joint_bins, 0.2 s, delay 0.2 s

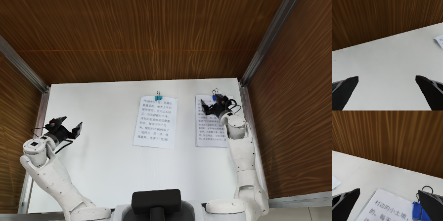R joints -80 -57 84 -84 24 26 21, 574 -278 93, 83 32 -45, 36 -93 0, 80. L joints 83 -69 -127 -100 27 39 -79, 459 404 165, 75 -30 -59, -39 -92 -3, 80. Camera 34 -26 1227, 40 -2 -92, -5 -100 -1

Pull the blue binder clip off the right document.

131 138 117 138 145 121 117 255 128 128 128 128 128 128 128 255
